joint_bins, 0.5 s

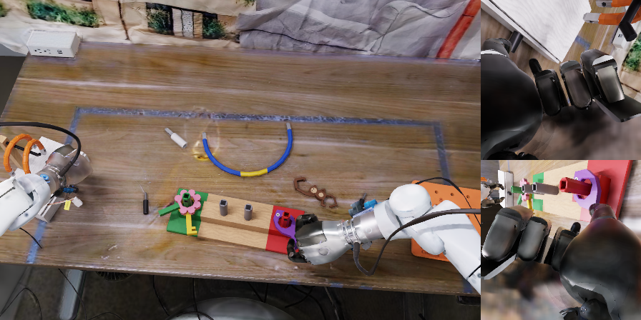R joints -37 -72 -36 -116 -128 31 -58, 406 -136 91, 52 35 -78, 56 -83 1, 26, tips 0 -144 243, -1 -180 244, 9 -146 145, 33 -145 138, 48 -147 128. L joints 70 67 -1 -106 66 -18 -27, 513 431 65, 16 47 -87, 95 -31 0, 33, tips -38 148 232, -37 189 232, -13 155 133, 7 158 128, 24 168 121. Camera -8 -32 1105, 51 4 -86, 8 -100 0

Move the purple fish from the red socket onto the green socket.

134 133 117 135 126 126 130 66 128 128 128 128 128 128 128 128 128 128 128 128 128 128 128 128 128 128 128 128 128 128 97 128 128 128 128 128 128 128 128 128 128 128 128 128 128 128
